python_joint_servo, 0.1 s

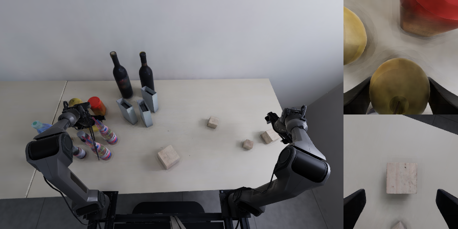R joints -30 103 -70 -17 47 49, 313 -541 120, 12 -32 -94, -93 -36 0, 99. L joints 17 115 -68 0 37 2, 386 419 42, 21 6 -98, 26 -96 0, 71. Camera -3 9 861, 48 -3 -88, -1 -100 2
right.servo_j([-0.526, 1.802, -1.216, -0.303, 0.824, 0.855])
right.gripper.move(0.099)
left.servo_j([0.299, 2.001, -1.194, 0.001, 0.647, 0.032])
left.gripper.move(0.071)

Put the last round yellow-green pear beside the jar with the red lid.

right.gripper.move(0.100)
left.servo_j([0.301, 2.004, -1.188, -0.003, 0.620, 0.030])
left.gripper.move(0.065)
